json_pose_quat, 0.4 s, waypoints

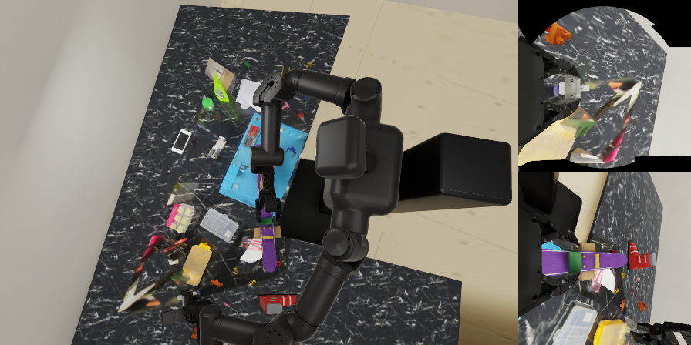R 210 198 77, -19 68 -71, 96 27 0, 66. L 496 612 58, 48 17 -86, 33 -94 0, 54. Camera 245 211 1259, 4 -19 -98, -98 -21 0
{"right": {"position": [0.210, 0.198, 0.077], "rotation": [0.302, -0.557, -0.738, -0.231], "gripper": 0.066}, "left": {"position": [0.496, 0.612, 0.058], "rotation": [0.046, -0.951, -0.161, -0.259], "gripper": 0.054}}

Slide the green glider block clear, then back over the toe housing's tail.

{"right": {"position": [0.211, 0.198, 0.079], "rotation": [0.307, -0.558, -0.736, -0.229], "gripper": 0.059}, "left": {"gripper": 0.047}}
